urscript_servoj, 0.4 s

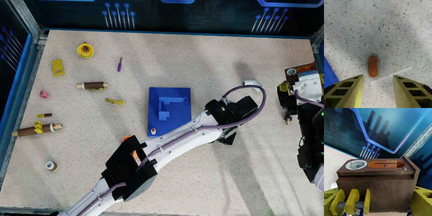R joints -4 71 36 26 2 -30, 407 -344 234, 98 -11 -17, -1 -87 50, 76. L joints -56 144 132 -63 -8 -34, 321 -140 47, 25 -13 -96, -37 -93 3, 38. Camera 34 34 826, 43 1 -90, 4 -100 1
servoj([-0.0766, 1.2387, 0.6238, 0.4485, 0.0337, -0.5219]) # right
rq_move(47) # right
servoj([-0.9827, 2.5100, 2.2977, -1.0930, -0.1338, -0.5922]) # left
rq_move(152) # left

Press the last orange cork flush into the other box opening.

rq_move(159) # right
servoj([-0.9676, 2.5670, 2.2933, -1.0649, -0.1340, -0.5857]) # left
rq_move(151) # left
